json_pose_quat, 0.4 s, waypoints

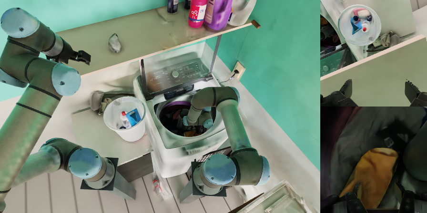R 505 -315 -901, -25 21 -94, 86 49 -12, 60. L 369 331 65, 47 0 -88, 1 100 0, 88. Camera -175 -47 603, 53 3 -85, 5 -100 -1
{"right": {"position": [0.505, -0.315, -0.901], "rotation": [0.167, -0.503, -0.847, -0.028], "gripper": 0.060}, "left": {"position": [0.369, 0.331, 0.065], "rotation": [0.242, 0.005, 0.970, 0.000], "gripper": 0.088}}

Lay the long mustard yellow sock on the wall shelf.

{"right": {"position": [0.504, -0.314, -0.906], "rotation": [0.166, -0.507, -0.845, -0.029]}}
